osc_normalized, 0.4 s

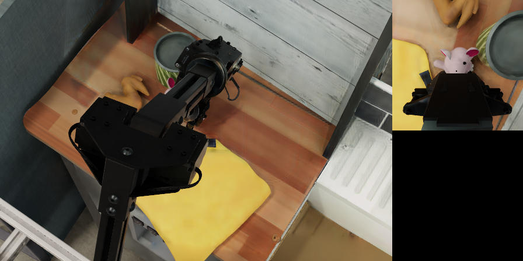R 328 119 21, -8 19 -98, 94 34 -1, 25. Camera 7 -130 839, 33 25 -91, 61 -79 0

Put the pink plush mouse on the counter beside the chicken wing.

[-0.006, 0.023, 0.003, 0.004, -0.013, 0.023, 0.11]
